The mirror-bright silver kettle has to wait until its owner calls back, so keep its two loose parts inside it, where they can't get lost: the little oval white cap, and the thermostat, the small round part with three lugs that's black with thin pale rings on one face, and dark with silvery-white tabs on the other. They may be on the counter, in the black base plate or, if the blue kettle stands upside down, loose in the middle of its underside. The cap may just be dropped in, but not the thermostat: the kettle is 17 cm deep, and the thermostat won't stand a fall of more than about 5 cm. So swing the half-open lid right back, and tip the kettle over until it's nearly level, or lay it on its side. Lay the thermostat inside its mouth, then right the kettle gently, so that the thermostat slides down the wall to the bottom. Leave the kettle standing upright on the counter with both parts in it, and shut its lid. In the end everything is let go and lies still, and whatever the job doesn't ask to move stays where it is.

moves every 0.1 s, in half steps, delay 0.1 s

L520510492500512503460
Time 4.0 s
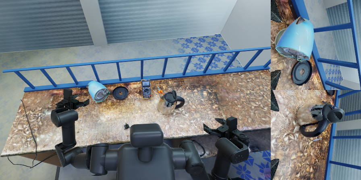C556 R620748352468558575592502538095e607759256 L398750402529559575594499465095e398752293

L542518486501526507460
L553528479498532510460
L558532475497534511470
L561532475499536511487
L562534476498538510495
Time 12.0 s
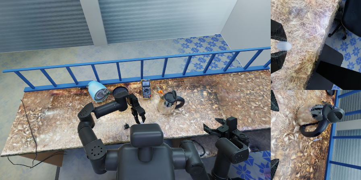C556 R620748352468558575592502538095e607759256 L510792362528588461414504448022e419729342

L538458541492466485490
L539458540494468484490
L541458539494468484490
L541456539492466485490
L542456537492468485490
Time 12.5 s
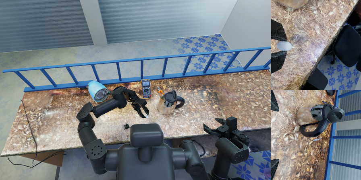C556 R620748352468558575592502538095e607759256 L520781372550580467435510425022e419729341

L542456537492468483490
L542456537492468483490
L539456537492468485490
L542454537492468485490
L542454537492468485490
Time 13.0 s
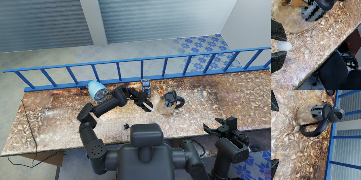C556 R620748352468558575592502538095e607759256 L530770383569570480462511408022e420730342

L542456535492468485490
L542454535492468483490
L542454535492468483490
L541456536492468485490
L542454535494470484490
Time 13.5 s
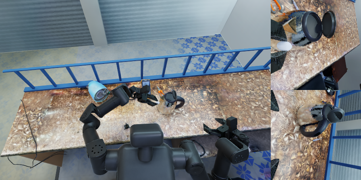C556 R620748352468558575592502538095e607759256 L541759393581559498493507401022e426734342

L542458535492470483490
L544464533491468484490
L548476526494476487490e557532500
L551484521496486490490
L547502516496494496490
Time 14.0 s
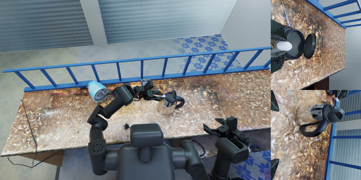C556 R620748352468558575592502538095e607759256 L552751401585549516518502402022e436740343

L540510512
L533510510
L519506507
L515504505
L515506508e501486507
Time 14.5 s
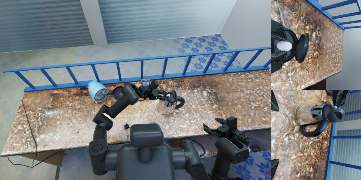C556 R620748352468558575592502538095e607759256 L561753403586548517519500402022e444741344

L517506504e500484508
L510506508
L507506507
L510504505
L510504505
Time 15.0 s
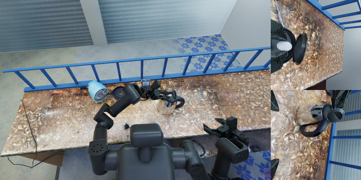C556 R620748352468558575592502538095e607759256 L564754404586548517519500402022e446739346

L510502505e498486507
L506500503e494482508
L497502506
L495502507
L497502506
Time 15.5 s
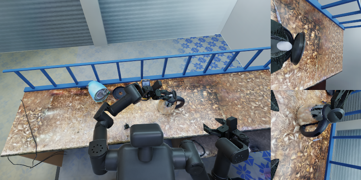C556 R620748352468558575592502538095e607759256 L566755404586548517519500402022e446737347

L497500503
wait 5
L499500501500498500514
L500500500500498500513
L501500499500500500511
L500500500500500500505
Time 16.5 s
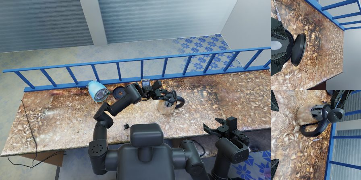C556 R620748352468558575592502538095e607759256 L566755405586549518520500402031e446737346

hold
hold
hold
hold
L516486499500500497500
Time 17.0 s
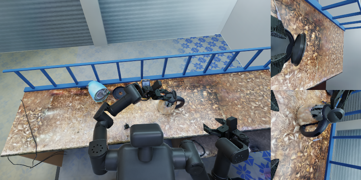C556 R620748352468558575592502538095e607759256 L566755405586549518520500402033e446737347

L530472500
L541464498502502496500
L544462498503502494500
L547474498502502493500e524480511
L553482496500504492500e524482508
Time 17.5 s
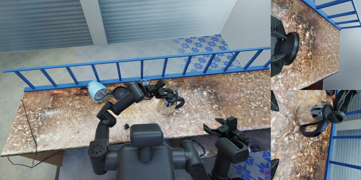C556 R620748352468558575592502538095e607759256 L574749405587545517520500402033e451735348

L531496499
L529504496502502496500
L531506499502502493500
L534512493500502494500e511496501
L520510495e500486506
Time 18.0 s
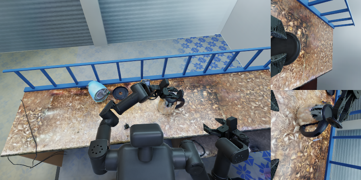C556 R620748352468558575592502538095e607759256 L583748404590540516518500402033e456734348

L511510501501502499500
L508512503
L510516499
L514512495500502497500
L513508496e498492504
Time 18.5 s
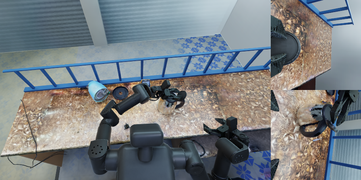C556 R620748352468558575592502538095e607759256 L586750404591538516517500401033e457733349

L510512496e497488506
L506510503501500499500
L506508503
L503508500
L503504497e498492504
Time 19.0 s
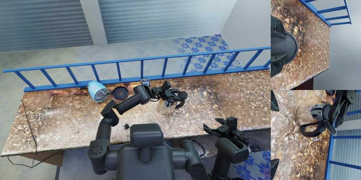C556 R620748352468558575592502538095e607759256 L588752404592536516517500401033e457732349

L504500496e498490504
hold
L497500503
hold
hold
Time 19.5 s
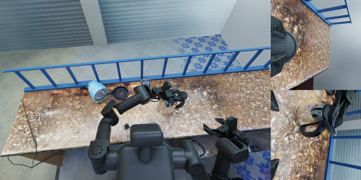C556 R620748352468558575592502538095e607759256 L589752404592536515516500401033e456731349

hold
hold
R498504504500496500467 L489496497501502501521
R497506511499494499467 L479494495503506503521
R495508515499492499471 L472492496503508506516
R495506515500490497485e515484489 L472490496503506506507
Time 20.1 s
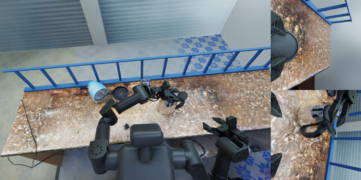C556 R619749353466559574591502541071e607759256 L586751403592537513514501401050e454730350

R496508514500490500500e516480482 L472488493504506504500
R503508506 L481492493503506503500e477478507
R501508507499496499500 L481498493503506503500e478476506
R495508510499494499500 L476500492505508506500
R497510511499492499500e516482491 L472500487504508507500
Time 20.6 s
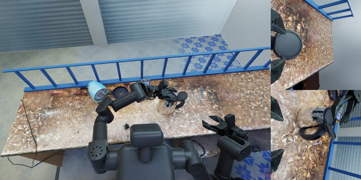C556 R618751356462559571589501546062e610756255 L580749401591540509508504400054e448726351

R497508511499492499500e518480490 L474498486504508507500
R501510507497494497500 L474498486504510507500
R497508511499492499500 L472500487505510506500
R497508511499492499500 L475500490504508504500
R497508511499492499500 L477502486503508506500
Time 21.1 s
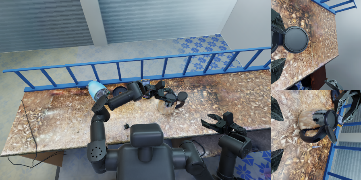C556 R617753359458560568585500552062e613754255 L573749398589545503500507400054e443722352

R495508513499492499500 L478504485504508507500
R496508514499492499500e516484499 L475504485505508506500
R495508515499492499500e517484498 L474506483504510507500
R497510511499492499500 L474506483504510507500
R495510513499492499500 L478504485505510506500
